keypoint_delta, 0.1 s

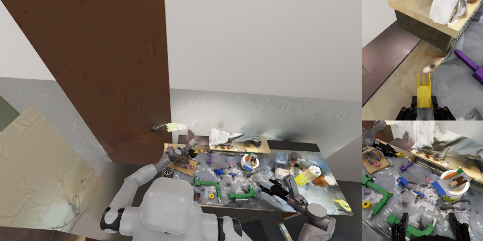R 519 937 330, -38 57 73, 89 0 46, 70. L 141 1176 663, 66 63 41, 53 0 -85, 23. Camera 1193, 2 76 65, 100 -2 0

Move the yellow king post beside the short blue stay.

L500496500493499512508499488
